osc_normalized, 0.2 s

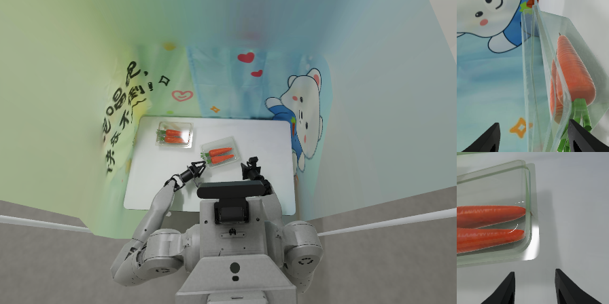R 421 -99 87, 78 34 -52, 23 -94 -25, 32. L 432 134 79, 56 -83 -9, -5 7 -100, 54. Camera 25 14 1343, 35 -2 -94, -5 -100 0

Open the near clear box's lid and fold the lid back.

[0.000, 0.000, 0.000, 0.000, 0.000, 0.000, 0.29, 0.002, -0.007, 0.008, 0.000, 0.000, 0.000, -0.19]
